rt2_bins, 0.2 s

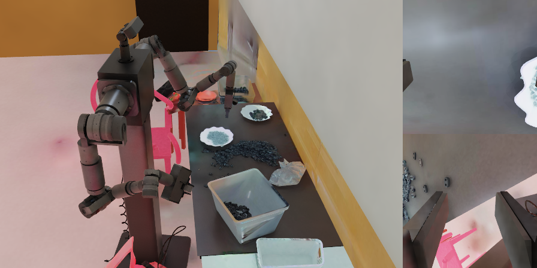R 312 -277 108, 41 54 -73, -29 -68 -67, 29. L 444 420 100, -5 0 -100, 0 -100 0, 80. Camera 499 -1560 1294, -9 82 -56, 99 10 0

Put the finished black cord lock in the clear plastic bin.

0 128 128 128 129 128 128 164 128 128 128 128 128 128 0
